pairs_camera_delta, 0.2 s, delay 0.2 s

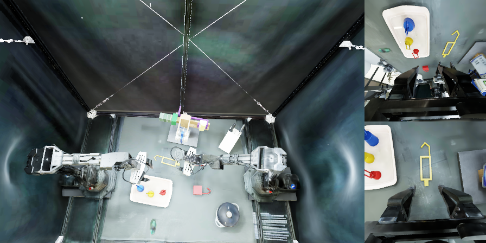R -10 239 1188, -57 21 80, 28 -86 43, 59. L -162 268 1054, 35 47 81, 20 -88 43, 54. Camera 1227, 3 -44 -90

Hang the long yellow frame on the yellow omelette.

R: position x=-12 y=+3 z=+15 rotation rx=+0.0 ry=-0.1 rz=+0.0 grip=-1 | L: position x=+0 y=+1 z=+2 rotation rx=-0.2 ry=-0.5 rz=-0.1 grip=+1
